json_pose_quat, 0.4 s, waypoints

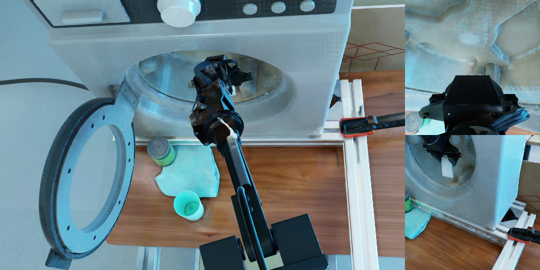R 360 107 117, 61 8 -79, 14 -99 0, 30. Camera 4 1 773, 35 18 -92, 7 -98 -17
{"arm": {"position": [0.360, 0.107, 0.117], "rotation": [0.022, -0.942, -0.067, -0.327], "gripper": 0.030}}

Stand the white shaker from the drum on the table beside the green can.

{"arm": {"position": [0.266, 0.068, 0.133], "rotation": [0.021, -0.942, -0.060, -0.330], "gripper": 0.000}}
